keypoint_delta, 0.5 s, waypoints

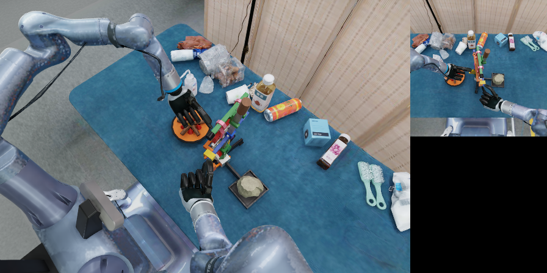R 5 626 241, 35 -9 93, -23 96 18, 41, tips -9 93 121, -22 128 144, -24 79 88, -41 80 80, -57 82 66. L 13 613 364, 79 10 -60, 8 96 26, 53, tips 2 92 128, 19 135 151, 19 78 80, 37 82 73, 54 83 64. Camera 850, 0 89 46, 100 0 0

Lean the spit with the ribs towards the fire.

R490491503585586452549557461t500500500i500499500r500500500 L527525539520472502434487443t501497504i500506500
